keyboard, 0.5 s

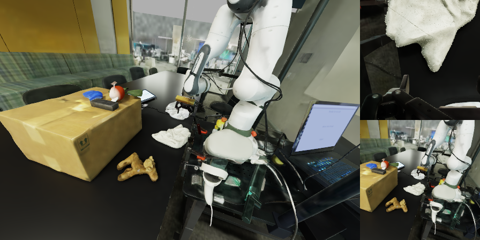R 94 430 787, 0 100 0, -94 0 34, 90. Camera 576, 8 52 85, 99 -15 0

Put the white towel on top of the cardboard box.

> d1 f1
